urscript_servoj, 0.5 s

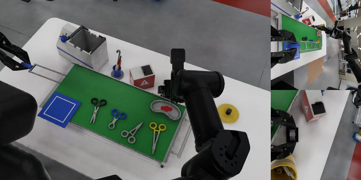R joints -62 -37 64 -74 -77 57 -15, 605 -185 69, 45 20 -87, 41 -91 0, 43. L joints -25 79 -42 -88 53 -16 -76, 382 281 232, -1 -91 -42, -100 1 -1, 14. Camera -14 -316 1007, 50 23 -83, 42 -91 0
servoj([-1.0842, -0.6373, 1.1226, -1.2952, -1.3476, 0.9880, -0.2618]) # right
rq_move(140) # right
servoj([-0.4334, 1.3767, -0.7256, -1.5366, 0.9277, -0.2843, -1.3210]) # left
rq_move(217) # left

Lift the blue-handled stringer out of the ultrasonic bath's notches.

servoj([-1.0852, -0.6350, 1.1228, -1.2946, -1.3455, 0.9874, -0.2595]) # right
rq_move(131) # right
rq_move(255) # left
